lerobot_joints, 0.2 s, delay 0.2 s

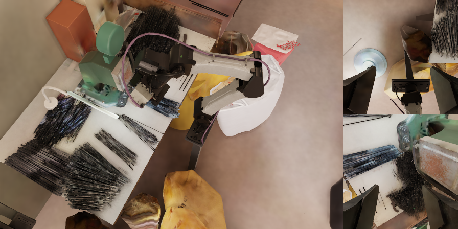R joints 23 58 65 -65 1 -64, 226 -253 230, 50 19 -85, 87 -11 49, 70. L joints 12 85 110 -87 6 11, 272 355 321, 47 0 -88, 0 -100 0, 87. Camera -101 194 1121, 19 -39 -90, -89 -45 0
{"right_j1.pos": 22.5, "right_j2.pos": 57.7, "right_j3.pos": 64.6, "right_j4.pos": -64.9, "right_j5.pos": 0.9, "right_j6.pos": -64.3, "right_grip.pos": 80, "left_j1.pos": 12.0, "left_j2.pos": 85.0, "left_j3.pos": 110.1, "left_j4.pos": -87.4, "left_j5.pos": 5.8, "left_j6.pos": 10.7, "left_grip.pos": 100}

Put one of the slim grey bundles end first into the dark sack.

{"right_j1.pos": 32.2, "right_j2.pos": 54.6, "right_j3.pos": 54.6, "right_j4.pos": -57.8, "right_j5.pos": 5.2, "right_j6.pos": -78.1, "right_grip.pos": 79, "left_j1.pos": 12.0, "left_j2.pos": 85.0, "left_j3.pos": 110.1, "left_j4.pos": -87.4, "left_j5.pos": 5.8, "left_j6.pos": 10.7, "left_grip.pos": 100}
